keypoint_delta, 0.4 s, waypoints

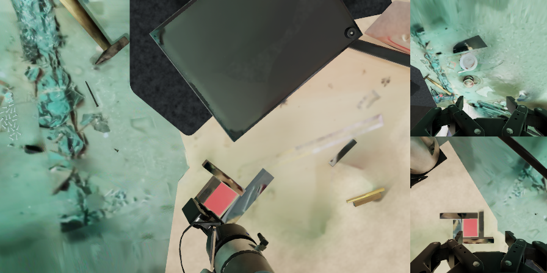R 183 868 -368, -2 100 3, -77 -3 64, 87. L -456 560 -276, 3 88 47, -100 0 6, 88. Camera 974, 19 95 -24, 98 -19 0

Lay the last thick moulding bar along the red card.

done
